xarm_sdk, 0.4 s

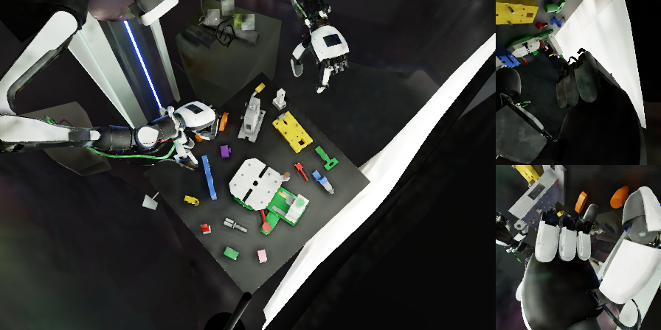R 293 -74 54, -25 1 -97, -6 -100 0, 42, tips 37 107 70, 39 40 77, 22 74 5, 36 74 -9, 47 74 -25. L 416 241 146, 9 -88 -46, 98 -1 22, 62, tips 43 -116 77, 41 -27 81, 28 -73 16, 41 -70 3, 56 -67 -11. Camera 691 -271 1244, -19 19 -96, 70 71 0
right.set_servo_cartesian([293.1, -74.2, 54.0, 180.0, 14.6, -3.3])
right.set_gripper_position(383)
right.move_thumb(36.6, 106.7, 69.8)
right.move_index(39.2, 39.6, 76.7)
right.move_middle(21.7, 74.2, 4.8)
right.move_ring(36.2, 73.7, -9.3)
right.move_little(47.1, 74.0, -25.0)
left.set_servo_cartesian([416.1, 241.1, 146.3, 154.9, 59.2, 67.2])
left.set_gripper_position(558)
left.move_thumb(42.8, -115.7, 77.0)
left.move_index(41.0, -26.9, 81.1)
left.move_middle(27.9, -72.7, 16.4)
left.move_ring(41.3, -70.2, 2.7)
left.move_little(55.8, -67.4, -11.4)

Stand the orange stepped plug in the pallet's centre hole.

right.set_servo_cartesian([288.6, -72.7, 38.6, 179.8, 15.1, -3.4])
right.set_gripper_position(341)
left.set_servo_cartesian([416.1, 241.1, 146.2, 154.8, 59.2, 67.1])
left.set_gripper_position(529)
left.move_thumb(42.7, -116.5, 77.0)
left.move_index(40.9, -26.3, 81.2)
